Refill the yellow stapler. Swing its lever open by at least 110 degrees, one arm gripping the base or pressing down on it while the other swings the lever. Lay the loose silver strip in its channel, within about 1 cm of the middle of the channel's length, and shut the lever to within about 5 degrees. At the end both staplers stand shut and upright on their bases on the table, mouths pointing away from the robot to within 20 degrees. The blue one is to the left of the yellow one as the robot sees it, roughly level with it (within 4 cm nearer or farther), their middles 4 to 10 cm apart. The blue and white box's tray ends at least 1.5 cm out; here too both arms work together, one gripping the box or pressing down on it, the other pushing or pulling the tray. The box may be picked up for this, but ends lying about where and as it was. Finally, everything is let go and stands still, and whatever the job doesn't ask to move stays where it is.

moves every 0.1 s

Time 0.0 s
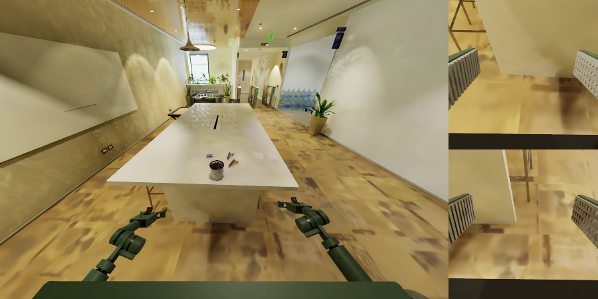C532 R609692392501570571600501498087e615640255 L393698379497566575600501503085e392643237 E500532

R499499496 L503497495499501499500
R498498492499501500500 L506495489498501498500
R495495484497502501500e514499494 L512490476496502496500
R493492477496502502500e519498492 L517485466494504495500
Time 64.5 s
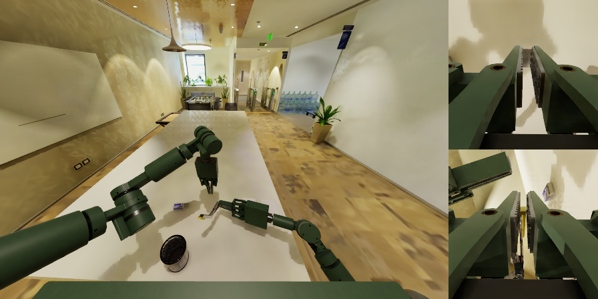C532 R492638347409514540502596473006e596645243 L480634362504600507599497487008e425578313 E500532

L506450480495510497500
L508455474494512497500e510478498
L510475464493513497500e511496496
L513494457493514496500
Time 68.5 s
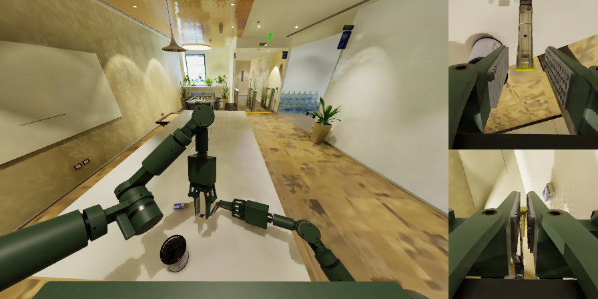C532 R492638347409514540502596473006e596645243 L476615317497592462591487461036e432574310 E500532

L494501487496501502494
L499507495499500500494
L499505498500500500477
L500501499500500500482
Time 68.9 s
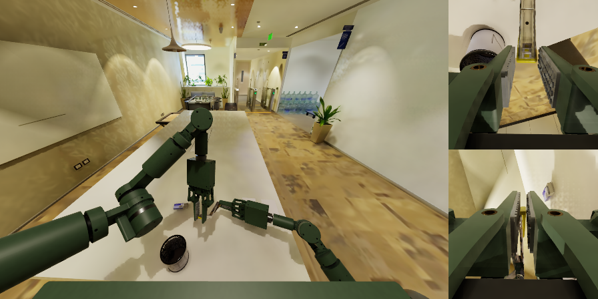C532 R492638347409514540502596473006e596645243 L475616315496591460591487460021e431577310 E500532

L500499500500500500490e492495505
L500499500500500500495e491494505
L499500501500500500495
L500500500500500500495
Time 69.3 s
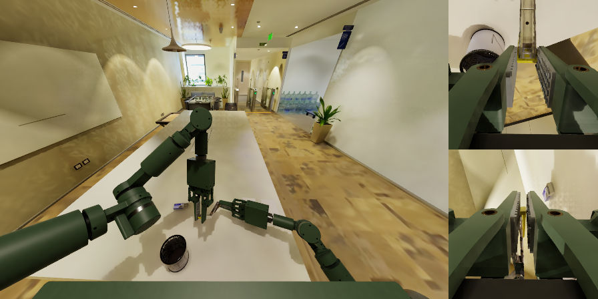C532 R492638347409514540502596473006e596645243 L475616315496591460591487460019e429576311 E500532

L500499499500500500504
hold
hold
L502497505501500499508
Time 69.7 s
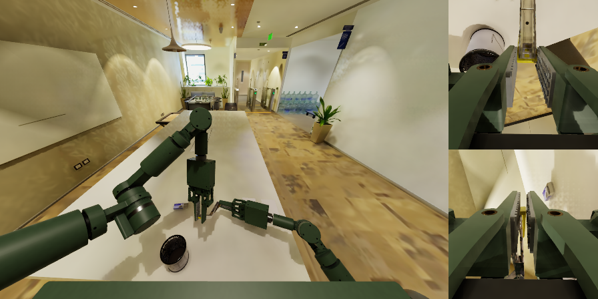C532 R492638347409514540502596473006e596645243 L475616315496592460591487461019e429575311 E500532

L503494510503500499500
L506491517505499498500
L508490523507499497500
L509492525507499497500
